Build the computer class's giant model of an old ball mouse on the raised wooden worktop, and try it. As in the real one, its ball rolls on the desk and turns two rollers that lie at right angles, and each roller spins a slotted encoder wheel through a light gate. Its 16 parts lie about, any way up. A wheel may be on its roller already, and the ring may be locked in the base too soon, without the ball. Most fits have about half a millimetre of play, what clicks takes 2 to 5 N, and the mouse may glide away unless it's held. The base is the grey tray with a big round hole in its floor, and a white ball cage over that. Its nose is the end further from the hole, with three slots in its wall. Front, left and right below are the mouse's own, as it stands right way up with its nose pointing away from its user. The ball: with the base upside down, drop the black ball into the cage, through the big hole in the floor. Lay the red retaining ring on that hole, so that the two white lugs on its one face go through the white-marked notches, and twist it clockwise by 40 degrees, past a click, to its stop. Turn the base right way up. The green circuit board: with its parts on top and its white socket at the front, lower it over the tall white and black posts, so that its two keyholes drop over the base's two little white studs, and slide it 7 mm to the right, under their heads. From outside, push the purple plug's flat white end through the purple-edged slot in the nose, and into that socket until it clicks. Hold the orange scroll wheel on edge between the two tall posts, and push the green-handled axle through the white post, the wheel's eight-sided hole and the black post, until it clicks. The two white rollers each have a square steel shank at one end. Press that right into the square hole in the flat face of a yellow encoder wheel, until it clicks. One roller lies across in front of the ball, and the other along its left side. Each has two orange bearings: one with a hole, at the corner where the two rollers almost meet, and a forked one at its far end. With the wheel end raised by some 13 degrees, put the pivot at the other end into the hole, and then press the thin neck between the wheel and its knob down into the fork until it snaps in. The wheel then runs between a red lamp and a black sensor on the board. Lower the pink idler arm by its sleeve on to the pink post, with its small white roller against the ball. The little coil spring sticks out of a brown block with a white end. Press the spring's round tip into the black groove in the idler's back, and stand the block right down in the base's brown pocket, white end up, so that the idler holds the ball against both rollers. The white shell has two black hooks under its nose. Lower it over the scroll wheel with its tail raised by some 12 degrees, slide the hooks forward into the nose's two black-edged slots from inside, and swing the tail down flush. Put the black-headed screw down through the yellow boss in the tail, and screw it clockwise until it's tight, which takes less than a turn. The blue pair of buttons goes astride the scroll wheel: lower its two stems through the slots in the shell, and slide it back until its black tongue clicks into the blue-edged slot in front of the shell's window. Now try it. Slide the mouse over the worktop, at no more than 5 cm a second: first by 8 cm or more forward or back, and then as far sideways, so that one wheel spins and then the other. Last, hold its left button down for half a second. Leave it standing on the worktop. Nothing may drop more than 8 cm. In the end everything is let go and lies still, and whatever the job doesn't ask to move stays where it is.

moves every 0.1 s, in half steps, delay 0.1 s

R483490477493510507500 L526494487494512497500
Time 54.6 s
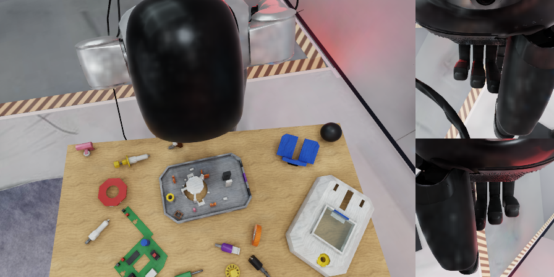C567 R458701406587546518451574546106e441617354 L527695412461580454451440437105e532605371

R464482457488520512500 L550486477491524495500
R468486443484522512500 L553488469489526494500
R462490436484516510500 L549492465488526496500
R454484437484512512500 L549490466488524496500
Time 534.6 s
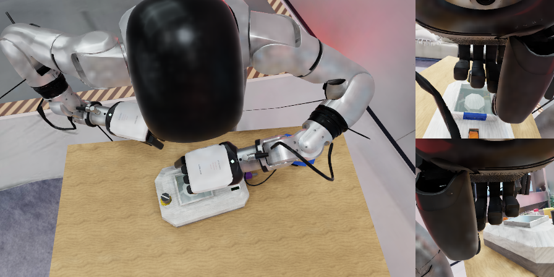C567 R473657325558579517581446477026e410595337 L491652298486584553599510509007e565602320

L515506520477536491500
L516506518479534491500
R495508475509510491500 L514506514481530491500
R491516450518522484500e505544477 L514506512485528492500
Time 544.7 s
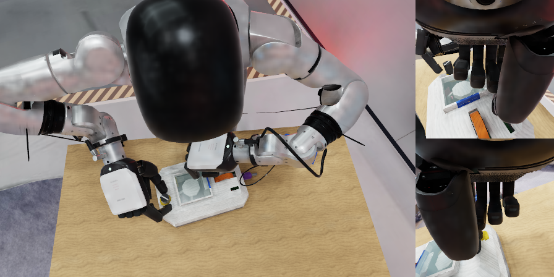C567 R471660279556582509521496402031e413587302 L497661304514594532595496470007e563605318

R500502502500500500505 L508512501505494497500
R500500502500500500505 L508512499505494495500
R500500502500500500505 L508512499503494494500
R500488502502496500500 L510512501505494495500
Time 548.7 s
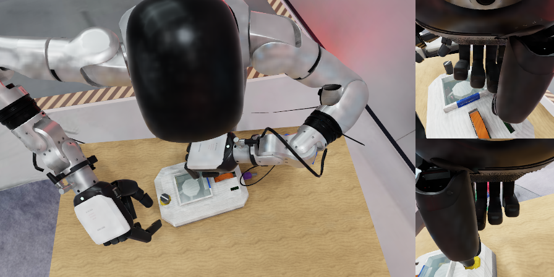C567 R466653269557578524539500408035e408583316 L497661304514594532595496470006e563605318

R499490508512482490500e498534516 L510512499503494494500
R500488512510480489500e500538514 L510512499503494494500
R504488517508478487500e503542508 L510512499505496497500
R509488519508474487500e504544503 L510512499505496497500
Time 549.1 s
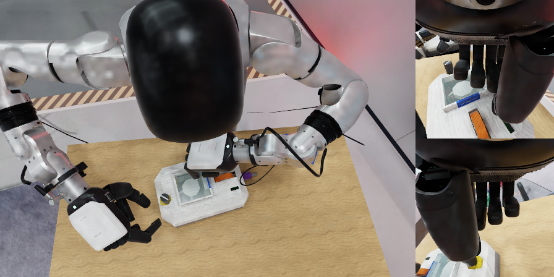C567 R465651270559574533549501413035e407589320 L497661304514594532596496471006e563605318

R511488522506470489500e507546495 L508512501505496497500
R513488526503468490500e509546491 L508512499503494494500
R512490528501466490500e512546488 L510512499503494494500
R513490526499464492500e515546480 L510512501503496494500
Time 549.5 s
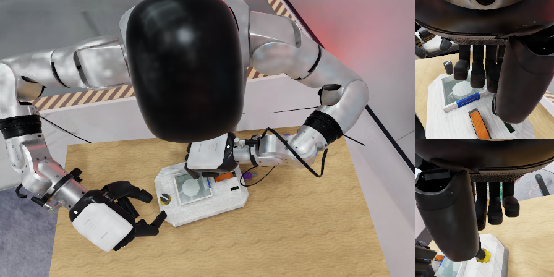C567 R468649273556570545564498423035e409599319 L497661304514594533596496471006e563605318

R513494526499462494500e518542474 L510512499503496494500
R511496526497462495500e518538472 L510512501503496494500
R509498523494462497500e521534469 L510512501503496494500
R505500519492464499500e521530467 L510512499503496494500
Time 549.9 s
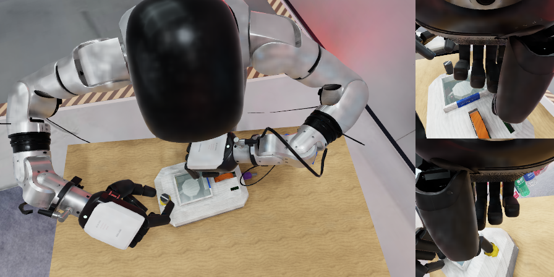C567 R470649278547569555580495440035e412607315 L497661304514594532596496471006e563605318

R504500515490464501500e521526465 L510512499505494495500
R501502508488466502500e521522463 L510512499505494495500
R499502504487468504500e521518463 L510512499505494495500
R498502502487470504500e519512464 L510512499505496495500
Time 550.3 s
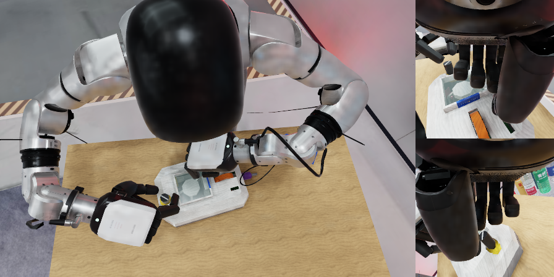C567 R472651281532573560591493459035e417613309 L497661304514594532595496471006e563605318

R496500497487472504500e519508466 L510512499505496495500
R497500494488476502500e516506470 L510512499503494494500
R497496492490482503500e514504476 L510512499503494494500
R499494492490486501500e511500481 L510512499503494494500
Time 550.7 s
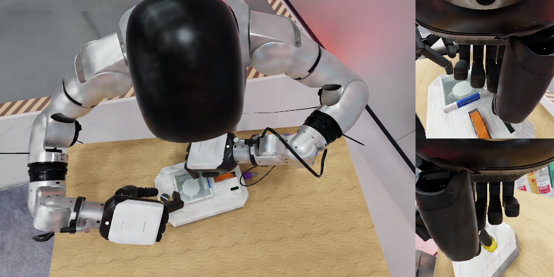C567 R471654281518579559597496476035e420615304 L497661304514594532596496471006e563605318

R499490490492490499500e506498485 L510512501505496495500
R502488488494494497500e504498488 L510512501505496495500
R501486490e501496494 L510512501505496495500
R503484490497502494500 L510512499505496495500
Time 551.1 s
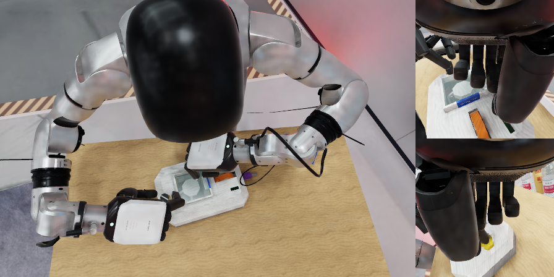C567 R471655281511581557599498483035e422616301 L497661304514594532596496471006e563605318

R503482490497504494500 L510512499503496494500
R504480488497504494500 L510512499503496494500
R503484490497502494500 L510512499503494494500
R503488492 L510512499505494495500
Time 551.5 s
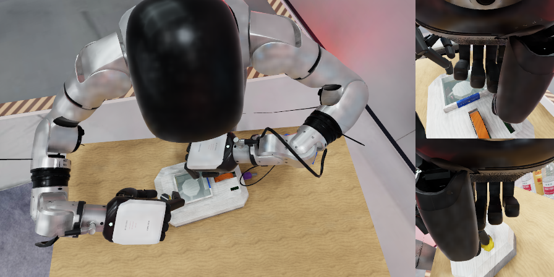C567 R471654280513581557598496483035e422615301 L497661304514594532595496470006e563605318

R501494494 L510512499505494495500
L510512501505496495500
L510512499503496494500
L510512499503496494500
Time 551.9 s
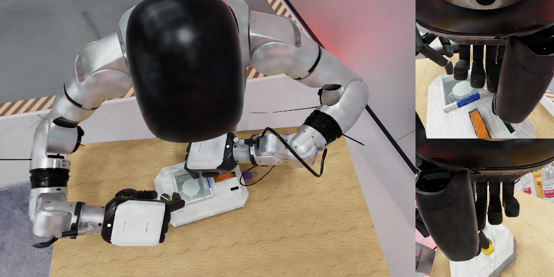C567 R471653280515581556598494483035e422615301 L497661304514594532596496471006e563605318

L510512499503494494500
L510512501505494495500
L510512499505494495500
L510512501505496497500
L510512501505496495500
L510512499503496494500
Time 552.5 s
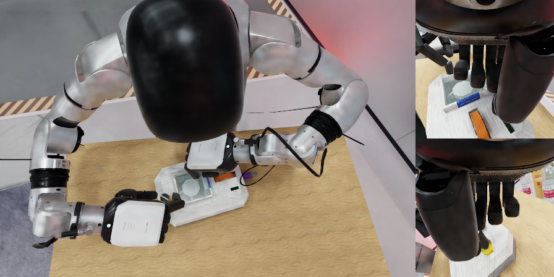C567 R471653279515582556598494483035e422615301 L497661304514594533596496471006e563605318

L510512501503496494500
L510512501505496495500
R498510502500500502493 L510512499505496495500
R496520501502502502493 L510512501505496495500
